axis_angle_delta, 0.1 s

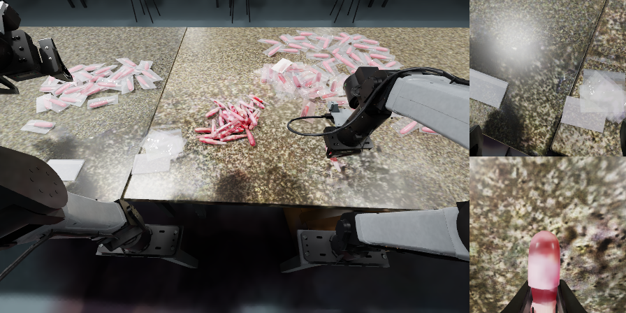R 229 -258 90, 11 2 -99, 8 -100 -1, 18. L 233 406 314, 46 19 -87, 39 -92 1, 98. Camera -90 0 548, 55 3 -83, 4 -100 -2

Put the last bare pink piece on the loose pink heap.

right position: 1.3 0.0 1.9; rotation: 0.04 -1.00 0.00 4.1; gripper: 1.4
left rotation: -0.25 -0.30 -0.92 0.1; gripper: 9.8
